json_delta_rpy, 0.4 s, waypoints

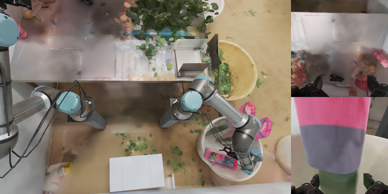R -341 -796 -420, 5 86 -51, 99 4 15, 88. L 290 443 564, 48 2 -88, -2 100 1, 88. Camera -248 -8 1097, 30 -7 -95, -3 -100 7

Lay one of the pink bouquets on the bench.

{"right": {"position": {"x": -0.7, "y": 11.1, "z": -8.7}, "rotation": {"roll": 0.0, "pitch": -0.1, "yaw": -0.3}, "grip": 0.54}, "left": {"position": {"x": 0.0, "y": 0.0, "z": 0.1}}}
